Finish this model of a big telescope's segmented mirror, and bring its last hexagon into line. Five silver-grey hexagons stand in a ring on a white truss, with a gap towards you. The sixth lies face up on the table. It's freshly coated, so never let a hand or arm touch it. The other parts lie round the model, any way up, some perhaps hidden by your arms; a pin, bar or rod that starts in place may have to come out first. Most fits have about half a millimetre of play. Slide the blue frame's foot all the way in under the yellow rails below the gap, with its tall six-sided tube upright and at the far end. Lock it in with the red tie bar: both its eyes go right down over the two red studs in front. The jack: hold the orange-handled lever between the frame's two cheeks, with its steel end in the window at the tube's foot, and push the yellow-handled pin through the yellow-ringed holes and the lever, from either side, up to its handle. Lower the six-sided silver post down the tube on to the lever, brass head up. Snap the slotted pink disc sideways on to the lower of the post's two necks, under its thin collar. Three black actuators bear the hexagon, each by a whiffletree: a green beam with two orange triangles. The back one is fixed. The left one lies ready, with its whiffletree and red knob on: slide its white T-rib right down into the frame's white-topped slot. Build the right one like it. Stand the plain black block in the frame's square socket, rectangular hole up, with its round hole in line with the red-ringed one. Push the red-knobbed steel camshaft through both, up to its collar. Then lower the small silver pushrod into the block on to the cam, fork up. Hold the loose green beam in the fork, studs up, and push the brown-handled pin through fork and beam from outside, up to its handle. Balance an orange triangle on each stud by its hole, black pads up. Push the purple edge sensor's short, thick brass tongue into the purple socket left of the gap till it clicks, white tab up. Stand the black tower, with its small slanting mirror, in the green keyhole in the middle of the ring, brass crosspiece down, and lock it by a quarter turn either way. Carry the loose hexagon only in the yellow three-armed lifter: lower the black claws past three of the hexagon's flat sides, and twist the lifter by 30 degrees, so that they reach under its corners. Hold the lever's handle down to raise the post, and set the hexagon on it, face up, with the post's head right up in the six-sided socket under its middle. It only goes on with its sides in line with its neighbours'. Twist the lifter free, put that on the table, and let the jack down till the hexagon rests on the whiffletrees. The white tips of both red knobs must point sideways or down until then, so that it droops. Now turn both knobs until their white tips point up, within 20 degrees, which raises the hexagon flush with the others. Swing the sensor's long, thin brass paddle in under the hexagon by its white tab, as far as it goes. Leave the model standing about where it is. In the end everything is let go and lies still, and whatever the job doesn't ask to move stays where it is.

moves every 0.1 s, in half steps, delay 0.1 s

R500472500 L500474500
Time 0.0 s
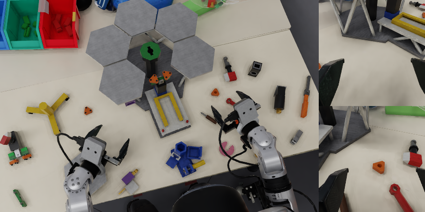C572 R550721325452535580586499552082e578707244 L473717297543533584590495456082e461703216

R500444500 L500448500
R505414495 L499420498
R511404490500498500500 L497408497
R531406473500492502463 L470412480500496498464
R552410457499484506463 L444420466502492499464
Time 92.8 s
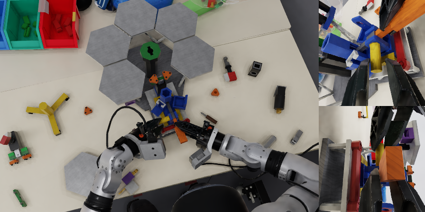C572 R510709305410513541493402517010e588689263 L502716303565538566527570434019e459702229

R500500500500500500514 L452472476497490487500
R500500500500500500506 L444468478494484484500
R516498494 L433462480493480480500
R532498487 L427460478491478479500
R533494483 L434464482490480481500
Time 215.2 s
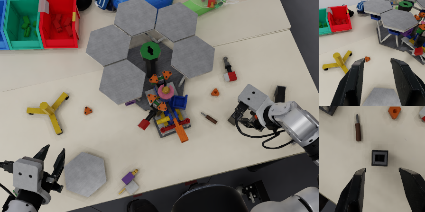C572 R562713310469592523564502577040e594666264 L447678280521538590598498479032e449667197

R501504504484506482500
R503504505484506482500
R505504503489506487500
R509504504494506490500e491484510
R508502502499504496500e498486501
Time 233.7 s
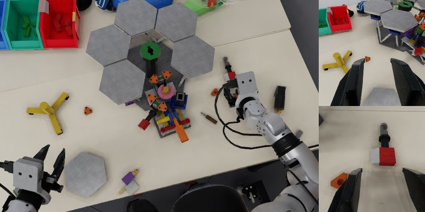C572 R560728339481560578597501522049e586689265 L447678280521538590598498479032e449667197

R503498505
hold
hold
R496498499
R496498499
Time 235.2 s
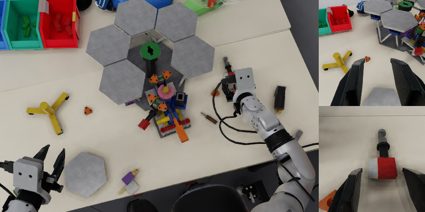C572 R559731345481556581598502522049e581691268 L447678280521538590598498479032e449667197

R499510512
R499510512
R499510514
R499510514
R500508510500498498460
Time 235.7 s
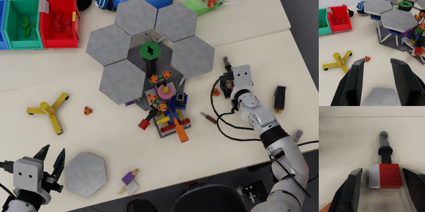C572 R558733348481556581598502521042e578691270 L447678280521538590598498479032e449667197

R499506504500498498460
R500502502500500498466
R498502500500500498466
R498502500500500498466
hold
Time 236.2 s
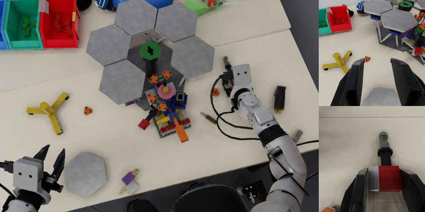C572 R558733348481555581598502522034e577691271 L447678280521538590598498479032e449667197

hold
hold
hold
hold
R499480498
R498458493500496500490
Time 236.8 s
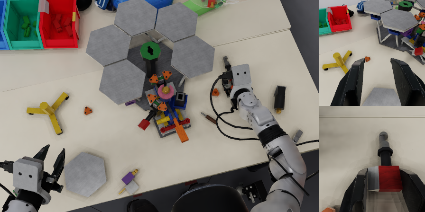C572 R558732348481556581597500523034e579690270 L447678280521538590598498479032e449667197

R490454483502482500490
R485464476504470501490
R479476468506462501490
R476480465508458500490
R475478467510458500490
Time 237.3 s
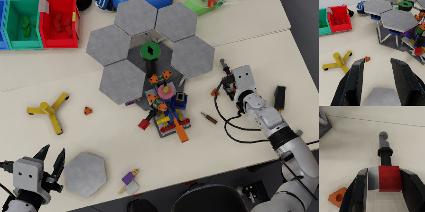C572 R555727343465555576591499542034e584687268 L447678280521538590598498479032e449667197

R477476468511458498490
R479476468509458498490
R481478467509460498490
R482478465509460498490
R482478465511460498490
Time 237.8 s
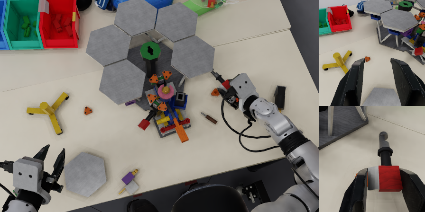C572 R549723336442552562571495571034e589684265 L447678280521538590598498479032e449667197

R481478467511458498490
R482480465509458498490
R486480466509460498490
R490482467509460498490
R488482466509460498490
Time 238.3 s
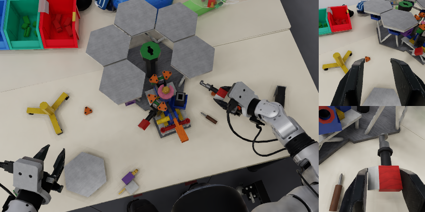C572 R543720329426550544547491588034e591682264 L447678280521538590598498479032e449667197

R490482467509460498490
R495484480507476498490
R497484485507478498490
R496486483506478499490
R494484482506478499490
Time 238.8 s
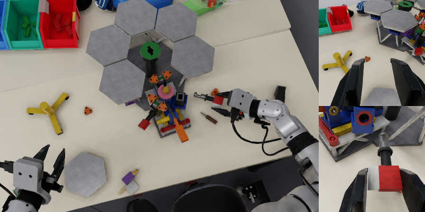C572 R539717323418550527524487596034e591680264 L447678280521538590598498479032e449667197

R500488490504486499490
R497490495504490499490
R494490499504494501490
R492492500504494501490
R488492497502492500490
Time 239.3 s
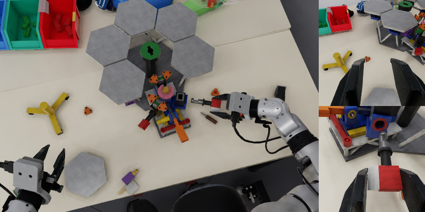C572 R537717320416551520515485598034e591680265 L447678280521538590598498479032e449667197

R488492497502492500490
R496494501
R500496502
R503494505
R503494505
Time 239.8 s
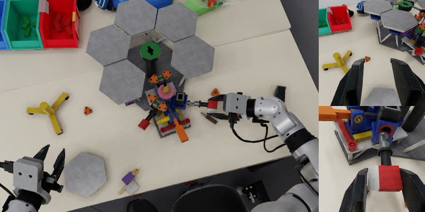C572 R535716320416551517510485598034e590680266 L447678280521538590598498479032e449667197

R503494505
R503494505
R503494505
R503494505
R501496502
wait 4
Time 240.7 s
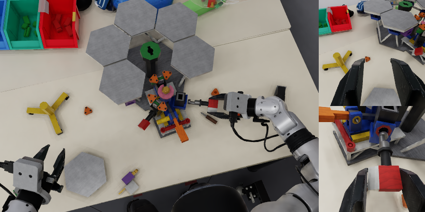C572 R535715320415550518511484598034e590680266 L447678280521538590598498479032e449667197

hold
R498500500500502502490
R494500501500504502490
R492500500
R489502502
R487502501
R484502500
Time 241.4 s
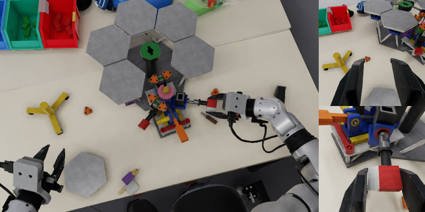C572 R534715320415550519513485598034e590681266 L447678280521538590598498479032e449667197

R481502502
R481502504
R483504502
R483502502
R483504502
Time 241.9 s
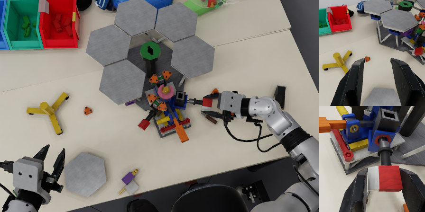C572 R530715321415549519514485598034e588681267 L447678280521538590598498479032e449667197

R483504502
R483504502
R481504502
R485502503
R489502502
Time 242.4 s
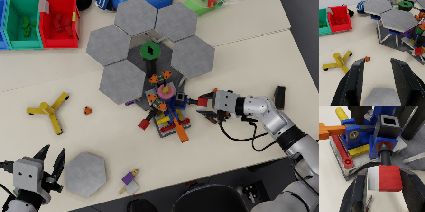C572 R527715321415549519513486598034e587682268 L447678280521538590598498479032e449667197

R489502502
R489502502
R489502502
R491502502
R494502501
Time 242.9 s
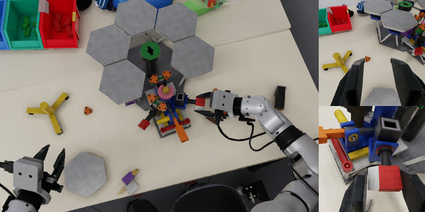C572 R526715321415549519513486598034e587682269 L447678280521538590598498479032e449667197

R500500500500500500490
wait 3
R500500500500500500514
R500500500500500500506
hold
hold
